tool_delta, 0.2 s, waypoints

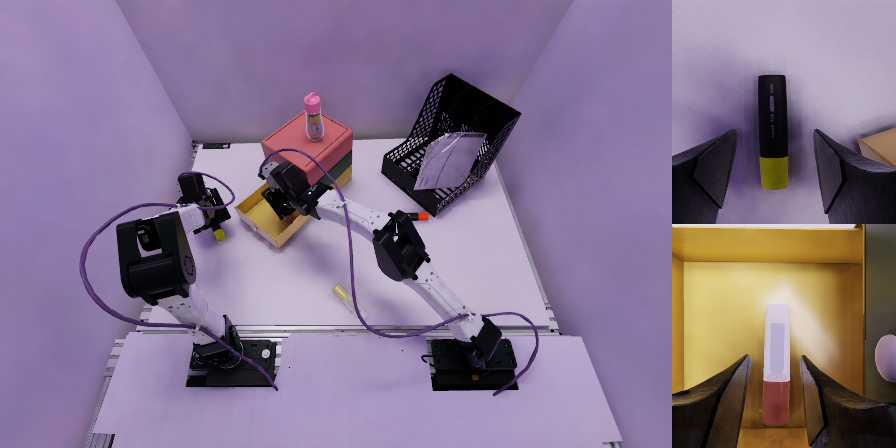R -195 791 559, -59 62 51, 66 1 76, 42. L -410 813 521, -32 76 57, 87 -1 50, 63. Camera 854, -2 85 52, 100 2 0

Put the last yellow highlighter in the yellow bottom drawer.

R535500443500501500501 L481497524501498500499
